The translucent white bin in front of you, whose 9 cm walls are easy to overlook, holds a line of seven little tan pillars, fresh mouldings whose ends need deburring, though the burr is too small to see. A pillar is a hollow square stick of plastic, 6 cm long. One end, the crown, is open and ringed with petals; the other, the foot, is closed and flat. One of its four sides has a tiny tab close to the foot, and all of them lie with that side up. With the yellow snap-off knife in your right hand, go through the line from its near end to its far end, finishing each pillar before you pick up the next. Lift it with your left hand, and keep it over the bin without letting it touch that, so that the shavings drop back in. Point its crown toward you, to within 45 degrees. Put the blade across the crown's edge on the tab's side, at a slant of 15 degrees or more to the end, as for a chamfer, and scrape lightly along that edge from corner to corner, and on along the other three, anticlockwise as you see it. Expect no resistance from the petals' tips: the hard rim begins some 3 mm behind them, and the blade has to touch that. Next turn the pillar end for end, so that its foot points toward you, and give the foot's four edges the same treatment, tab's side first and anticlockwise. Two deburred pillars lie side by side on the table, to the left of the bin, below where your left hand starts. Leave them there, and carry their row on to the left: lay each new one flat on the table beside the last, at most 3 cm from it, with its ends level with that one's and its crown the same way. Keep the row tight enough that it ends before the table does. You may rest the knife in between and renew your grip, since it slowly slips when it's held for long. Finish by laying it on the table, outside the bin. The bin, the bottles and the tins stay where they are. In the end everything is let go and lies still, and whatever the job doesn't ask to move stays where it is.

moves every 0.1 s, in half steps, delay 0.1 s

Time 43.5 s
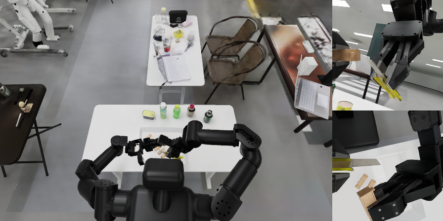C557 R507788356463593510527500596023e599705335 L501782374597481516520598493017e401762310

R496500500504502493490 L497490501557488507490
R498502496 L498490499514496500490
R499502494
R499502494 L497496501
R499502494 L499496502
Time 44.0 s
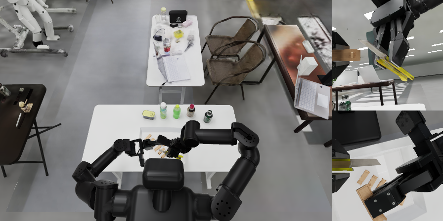C557 R507787356466593513529497596023e597704336 L501781374597480516517597518017e399762307

R499502494 L498498503
R499500497
hold
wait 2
R504498505
R507496511
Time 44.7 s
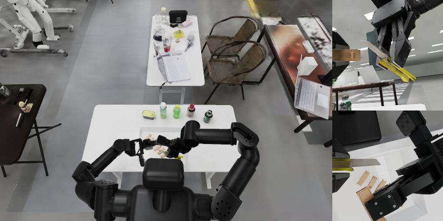C557 R507788356466593512528498596023e596703336 L501781374597480516517597518017e399762307

R509496520499500497490
R510494522
R506494520
R506494518
R503496514
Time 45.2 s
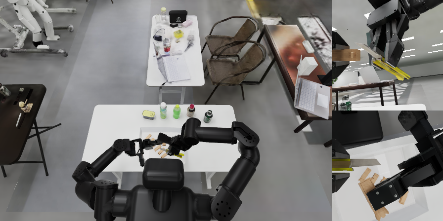C557 R509787359467594511527498596023e596702336 L501781374597480516517597518017e399762307

R505496515
R505496515
R504496512
R504496512
R505494515
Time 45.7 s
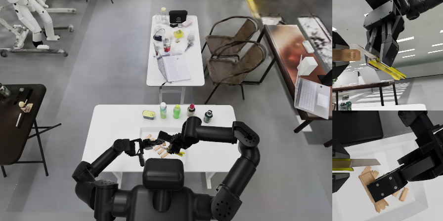C557 R509786362467594511527498596023e596702336 L501781374597480516517597518017e399762307

R504496512
R500496507
R501498503
R501498503
R501498503
R501498503
R501498503
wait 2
R501504503
R501508506
R501512506
